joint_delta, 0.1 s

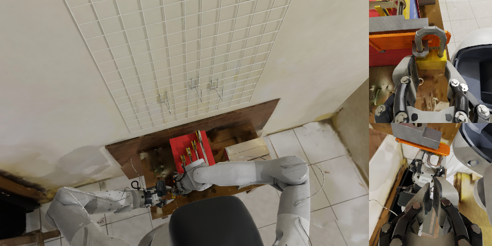R joints -12 -71 -16 -105 149 24 -51, 281 87 261, -3 37 -93, -87 -47 -16, 3. L joints 36 -46 38 -83 46 -4 37, 277 113 140, 18 -88 -44, -98 -21 1, 43. Camera 54 43 1481, 41 1 -91, 0 -100 -1

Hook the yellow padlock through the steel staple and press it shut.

R500500500500500500500498 L500498499499499502499457
